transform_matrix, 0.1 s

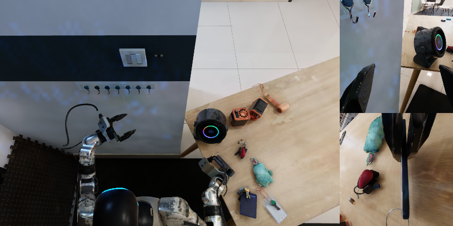R 159 -402 52, 55 -47 -69, -37 61 -70, 5. L 360 -1 243, 38 -93 -1, -93 -38 2, 79. Camera -56 -124 1121, 45 -5 -89, -13 -99 -1
right matrix: -0.750 -0.370 0.549 0.159 -0.641 0.609 -0.466 -0.402 -0.162 -0.702 -0.694 0.052; gripper: 0.005
left matrix: 0.019 -0.925 0.379 0.360 0.001 -0.379 -0.925 -0.001 1.000 0.018 -0.006 0.243; gripper: 0.079

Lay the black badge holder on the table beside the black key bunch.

right matrix: -0.764 -0.366 0.531 0.153 -0.632 0.591 -0.502 -0.414 -0.130 -0.719 -0.682 0.041; gripper: 0.000
left matrix: 0.019 -0.925 0.379 0.360 0.002 -0.379 -0.925 -0.002 1.000 0.018 -0.005 0.243; gripper: 0.080
